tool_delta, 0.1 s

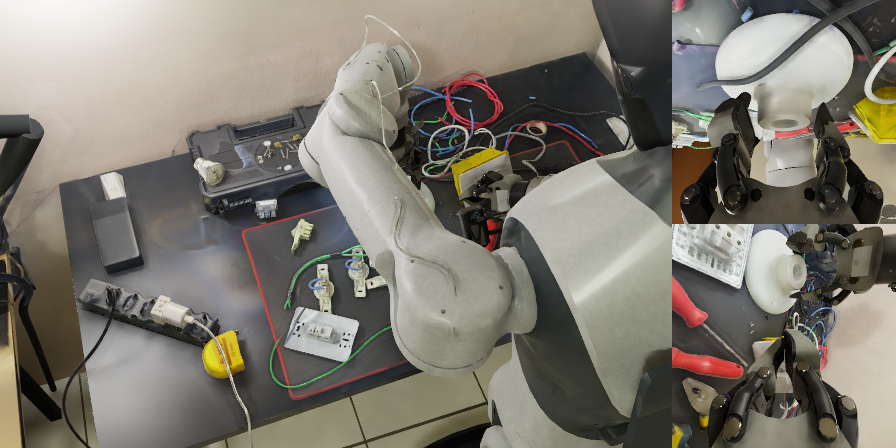R 232 1015 761, -64 60 49, -26 -76 59, 0. L 120 1078 818, 18 93 -32, 90 -2 44, 61. Camera 1119, 0 82 57, 100 0 0

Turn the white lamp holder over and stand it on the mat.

R500500500500500500501 L501499499500500500514
